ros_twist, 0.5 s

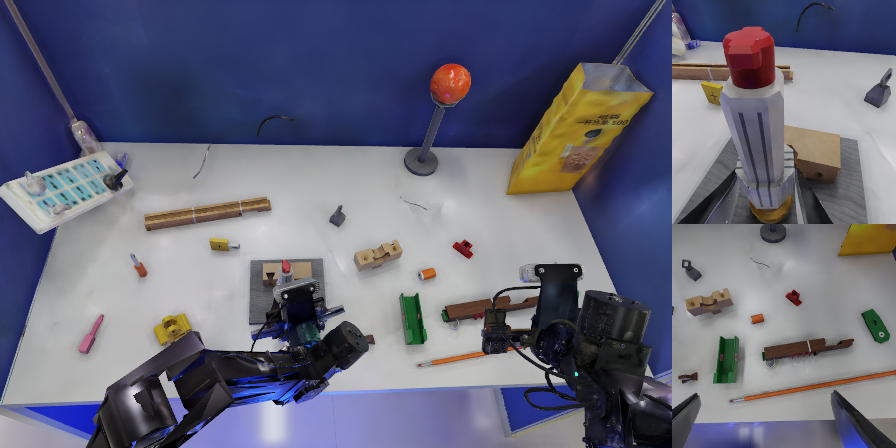R 233 -325 244, 69 1 -72, 0 -100 -1, 88. L 355 13 60, 92 28 -28, 29 -96 -2, 34. Camera -2 9 853, 54 -10 -84, -6 -99 8

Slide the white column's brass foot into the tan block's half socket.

right_twist: {linear: {x: 0.000, y: 0.000, z: 0.000}, angular: {x: 0.00, y: 0.00, z: 0.00}}
right_gripper: {position: 0.088}
left_twist: {linear: {x: 0.026, y: -0.004, z: -0.002}, angular: {x: 0.00, y: -0.01, z: 0.00}}
left_gripper: {position: 0.023}
